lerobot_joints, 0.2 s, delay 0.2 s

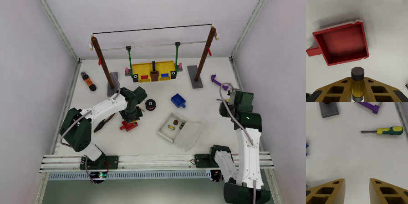R joints -10 45 55 -61 1 1, 211 -348 212, 61 -13 -78, -20 -98 1, 24. L joints -42 92 68 -67 0 -60, 205 124 90, -1 1 -100, 31 -95 -1, 11. Camera -172 10 950, 50 0 -87, -1 -100 -1
{"right_j1.pos": -10.2, "right_j2.pos": 44.5, "right_j3.pos": 54.7, "right_j4.pos": -61.1, "right_j5.pos": 1.1, "right_j6.pos": 0.8, "right_grip.pos": 26, "left_j1.pos": -41.5, "left_j2.pos": 92.2, "left_j3.pos": 68.2, "left_j4.pos": -66.9, "left_j5.pos": -0.1, "left_j6.pos": -59.5, "left_grip.pos": 12}

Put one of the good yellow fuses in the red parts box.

{"right_j1.pos": -10.1, "right_j2.pos": 44.6, "right_j3.pos": 54.9, "right_j4.pos": -60.9, "right_j5.pos": 0.6, "right_j6.pos": 0.7, "right_grip.pos": 26, "left_j1.pos": -35.1, "left_j2.pos": 88.2, "left_j3.pos": 65.1, "left_j4.pos": -66.5, "left_j5.pos": 0.1, "left_j6.pos": -65.7, "left_grip.pos": 0}
